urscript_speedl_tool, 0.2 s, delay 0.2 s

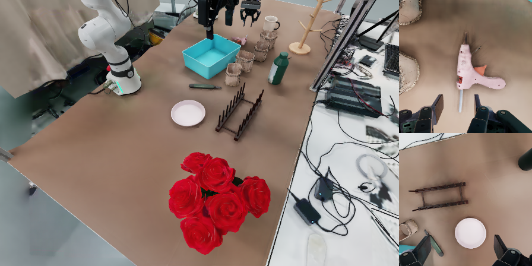R 55 276 564, 9 100 0, -64 5 -77, 88. L 337 651 1419, 0 100 0, -96 0 29, 46. Camera 776, -1 81 58, 100 2 0

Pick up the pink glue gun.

speedl(in_tool([0.000, 0.000, 0.000, 0.00, 0.00, 0.00]), a=5) # right
rq_move(0) # right
speedl(in_tool([0.069, 0.013, 0.090, 0.00, 0.00, 0.00]), a=5) # left
rq_move(121) # left
